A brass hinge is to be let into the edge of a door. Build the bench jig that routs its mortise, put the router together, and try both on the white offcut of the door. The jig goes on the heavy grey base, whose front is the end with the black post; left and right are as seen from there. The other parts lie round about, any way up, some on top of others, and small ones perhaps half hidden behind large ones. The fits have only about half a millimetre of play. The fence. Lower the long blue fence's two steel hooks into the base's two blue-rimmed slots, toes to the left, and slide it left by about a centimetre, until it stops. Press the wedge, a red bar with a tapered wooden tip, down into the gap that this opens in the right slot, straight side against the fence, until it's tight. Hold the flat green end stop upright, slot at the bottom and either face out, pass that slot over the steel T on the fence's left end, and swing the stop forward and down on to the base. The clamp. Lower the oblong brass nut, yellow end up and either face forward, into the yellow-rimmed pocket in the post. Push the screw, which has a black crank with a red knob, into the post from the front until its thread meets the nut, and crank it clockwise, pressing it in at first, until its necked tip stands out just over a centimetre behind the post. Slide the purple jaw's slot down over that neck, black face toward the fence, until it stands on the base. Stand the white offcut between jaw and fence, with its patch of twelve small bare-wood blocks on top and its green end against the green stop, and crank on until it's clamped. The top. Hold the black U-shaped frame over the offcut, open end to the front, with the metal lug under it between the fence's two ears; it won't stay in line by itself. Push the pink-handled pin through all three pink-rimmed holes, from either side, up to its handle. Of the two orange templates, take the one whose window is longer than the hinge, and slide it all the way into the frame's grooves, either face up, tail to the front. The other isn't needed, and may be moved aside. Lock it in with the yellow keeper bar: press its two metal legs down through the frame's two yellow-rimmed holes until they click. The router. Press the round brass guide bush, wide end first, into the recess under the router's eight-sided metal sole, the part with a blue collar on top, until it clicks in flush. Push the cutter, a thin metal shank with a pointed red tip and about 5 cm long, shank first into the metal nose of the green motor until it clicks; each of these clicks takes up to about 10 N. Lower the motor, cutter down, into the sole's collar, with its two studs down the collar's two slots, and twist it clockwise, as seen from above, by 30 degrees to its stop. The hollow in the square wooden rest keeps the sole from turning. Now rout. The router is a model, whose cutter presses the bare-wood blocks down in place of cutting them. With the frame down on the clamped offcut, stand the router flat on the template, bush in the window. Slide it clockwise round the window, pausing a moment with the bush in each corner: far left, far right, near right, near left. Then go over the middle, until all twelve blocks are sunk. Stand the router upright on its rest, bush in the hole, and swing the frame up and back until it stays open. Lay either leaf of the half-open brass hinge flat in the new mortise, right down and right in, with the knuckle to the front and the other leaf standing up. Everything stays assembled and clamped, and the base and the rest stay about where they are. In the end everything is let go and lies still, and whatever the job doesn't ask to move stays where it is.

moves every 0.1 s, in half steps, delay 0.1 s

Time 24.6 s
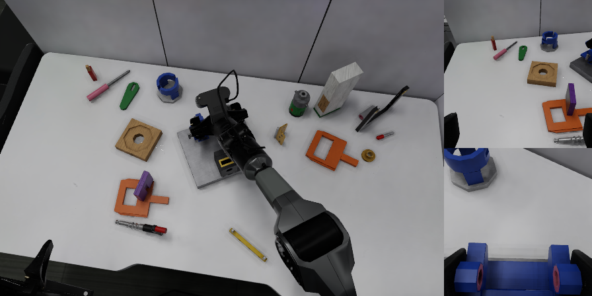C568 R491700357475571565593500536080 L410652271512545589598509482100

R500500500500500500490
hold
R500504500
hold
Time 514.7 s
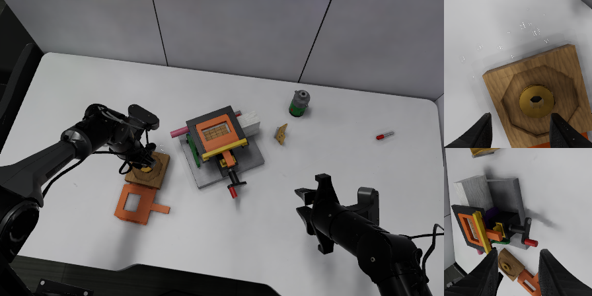C568 R537668291469579553511558419031 L443705327500600507584504445045

L521498492488508502500
L517498491490506502500
L511498492494504501500
L507496493
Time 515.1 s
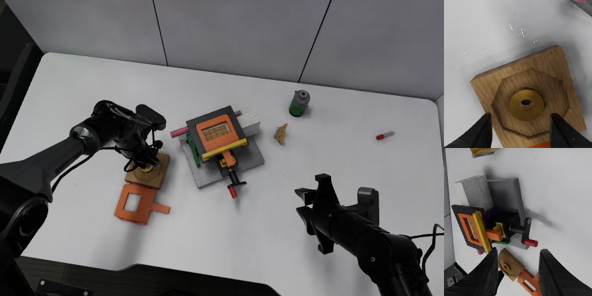C568 R537668291469579553511558419031 L446706326499600503581502442045

L505496495
L503496495
L503494495
L504496497
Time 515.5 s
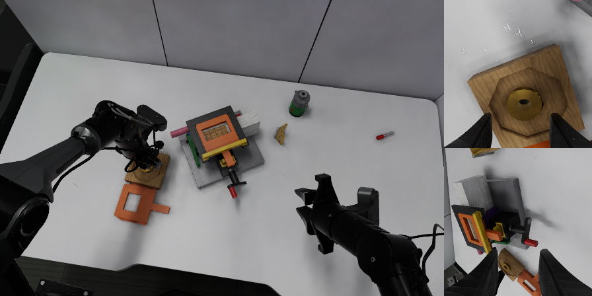C568 R537668291469579553511558419031 L446706326499600502581502442045

L504496497
hold
hold
hold
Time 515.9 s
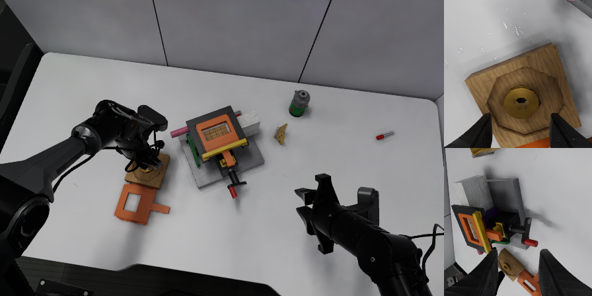C568 R537668291469579553511558419031 L446705326499600501581502441045

hold
L500514500
L500528500
L500530500
L500532500
L500530500
L500530500
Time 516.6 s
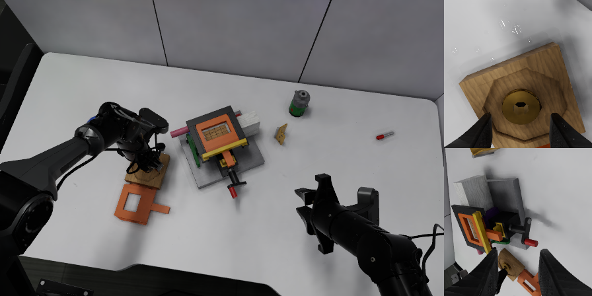C568 R537668291469579553511558419031 L446709325499600500581501441045

L500528500
L500522500
L500520500
L500522500
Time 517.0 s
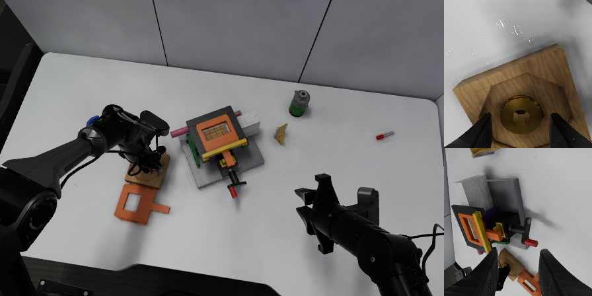C568 R537668291469579553511558419031 L446712325499600500581501441045

L500520500
L500518500
L500514498
L500512498
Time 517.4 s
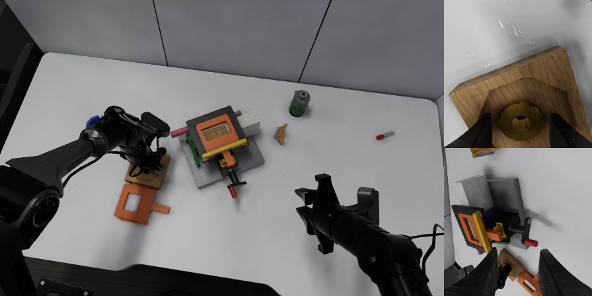C568 R537668291469579553511558419031 L446714325499600500581501441045

L500510498
L500508500
L500508500
L500508500
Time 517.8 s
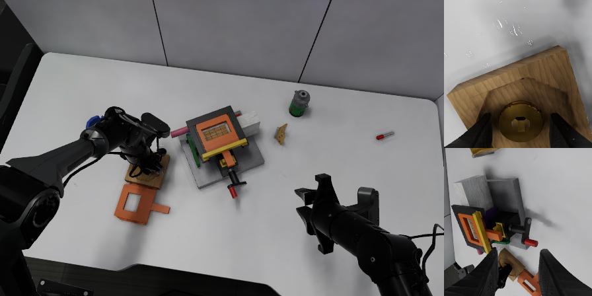C568 R537668291469579553511558419031 L446714325499600500581501441045

L500506500
L500504498
hold
L500502500500498500460
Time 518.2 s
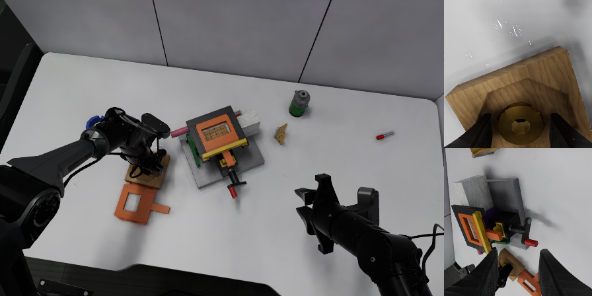C568 R537668291469579553511558419031 L446715325499600501581501441045

L500502500500498500460
L498502500500498500466
L498502498500500500466
L498502498500500500466
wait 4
L500498500
L500494500
L500488500
L500484500
L500476500
L500468502
L496462515
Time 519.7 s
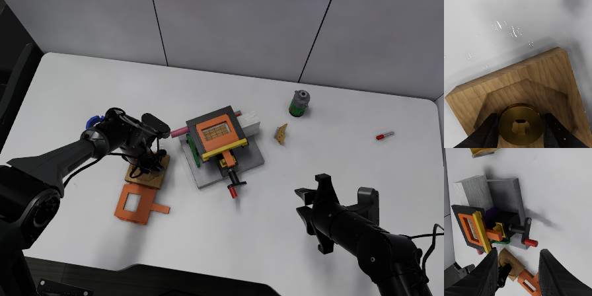C568 R537668291469579553511558419031 L447715325499600501581501441035

L493454530502498500490
L487458553504494499490
L479468566504492499490
L474478575502492500490
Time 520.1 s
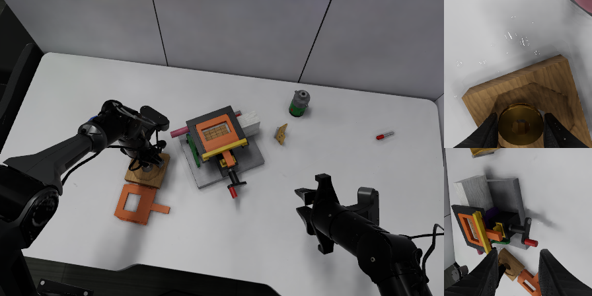C568 R537668291469579553511558419031 L446710330499600502582502443036

L472486574500492500490
L473492567500494500490
L476496561500494500490
L482496539
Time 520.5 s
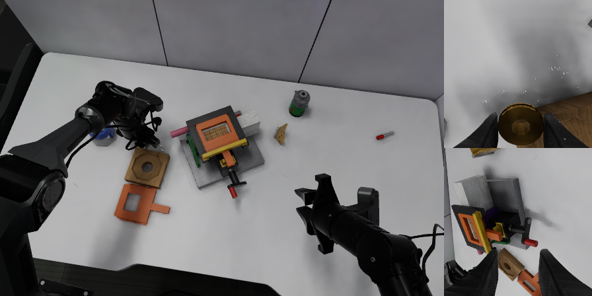C568 R537668291469579553511558419031 L442710342499600503584502446036

L485498533498496500490
L487500531
L487500533500496500490
L490496522
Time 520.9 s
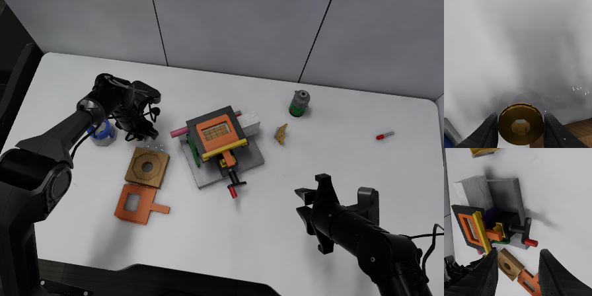C568 R537668291469579553511558419031 L441713348499600503585502448036

L489494520
L491492520
L489492520
L489494520500498498490
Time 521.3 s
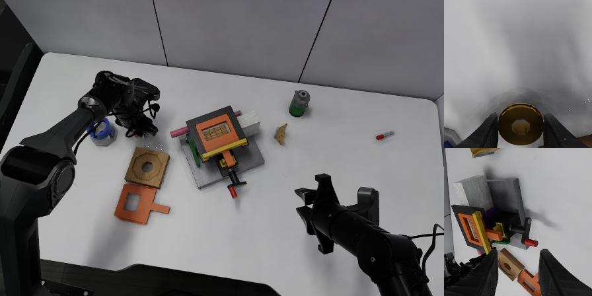C568 R537668291469579553511558419031 L440714351499600503586502449036

L489494518
L491494518
L492490513
L493488509
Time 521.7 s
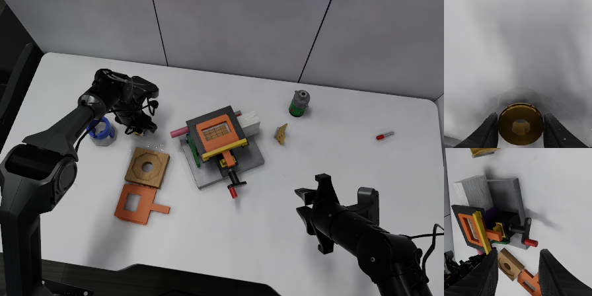C568 R537668291469579553511558419031 L439716353500600503586502449036

L495486505
L495484505
L495484505
L494488503
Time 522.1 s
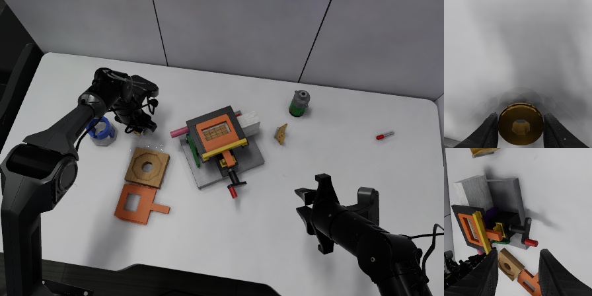C568 R537668291469579553511558419031 L439715354500600503586502449036

L496492503
L500494502
L502494502
L502496502
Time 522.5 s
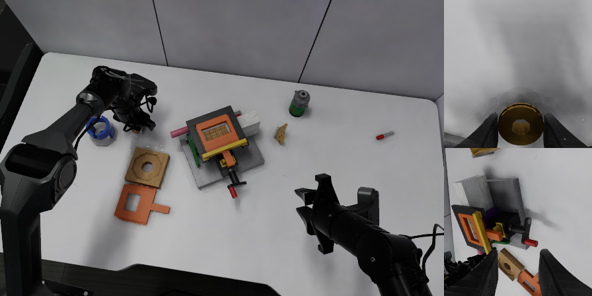C568 R537668291469579553511558419031 L438715354500600502586501449036

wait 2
L500502500500498502490
L500508498498500502490
L500510500
L498512500
L498516498
L498516498
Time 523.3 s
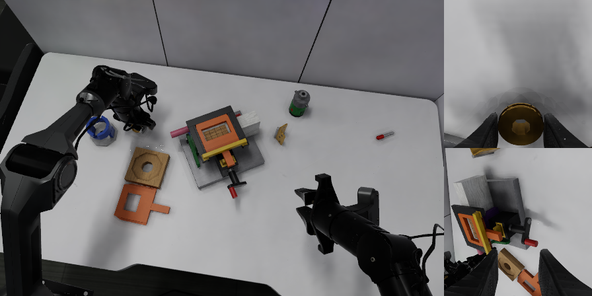C568 R537668291469579553511558419031 L438715354500600503586501449036

L498516498
L498516498
L500514498
L500514498
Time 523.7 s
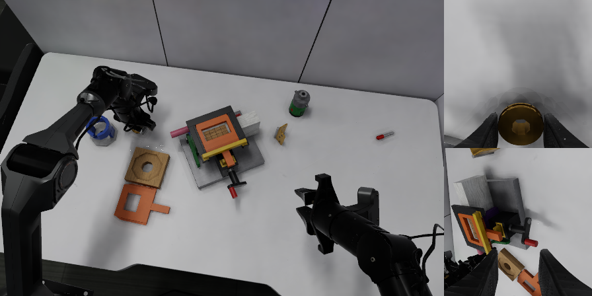C568 R537668291469579553511558419031 L438715354500600502586501449036

L498512498
L498512498
L498510498
L498510498
L498506500
L498504500
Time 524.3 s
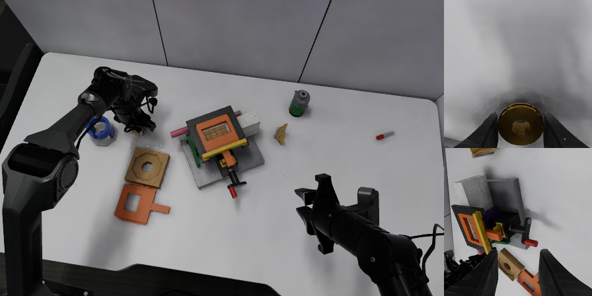C568 R537668291469579553511558419031 L438716354499600501586501449036

hold
hold
hold
hold
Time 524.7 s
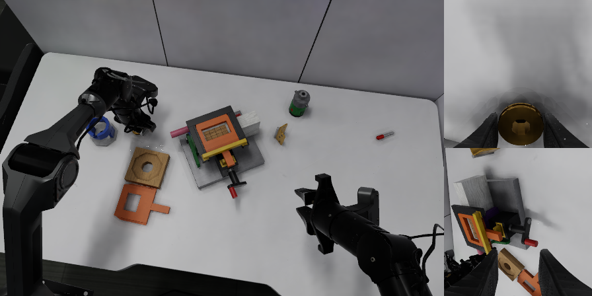C568 R537668291469579553511558419031 L438717354499600501586501449036

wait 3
L500498500500500500517
L500498500500500500517
L500500500500500500515
hold
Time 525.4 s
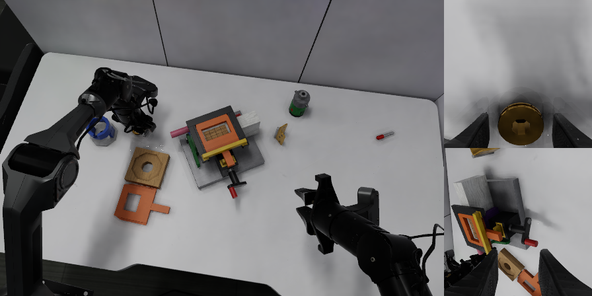C568 R537668291469579553511558419031 L438717354499600501586501450051

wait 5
L497482496
L495466495
L490448502506496497538
L485434509509494494538
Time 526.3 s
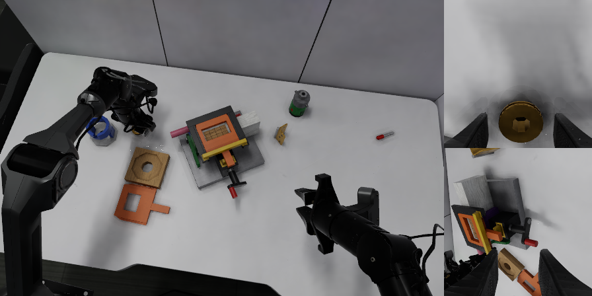C568 R537668291469579553511558419031 L438715354500600502586502450059

L468422514517484491523
L452418514521476490505
L439430496521470490500
L434444483521468490500
